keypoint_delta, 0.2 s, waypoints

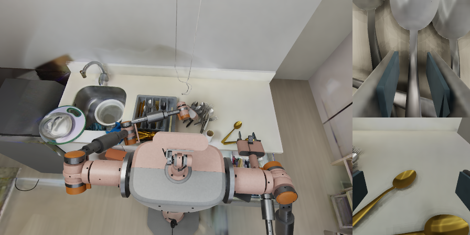R 460 1175 543, 7 34 94, 100 -2 -7, 78. L 133 1273 739, 29 91 31, 72 1 -69, 23. Camera 1293, 2 87 49, 100 -2 0

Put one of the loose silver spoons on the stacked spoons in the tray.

R502502500500500500500500500 L496502495496500503506501493
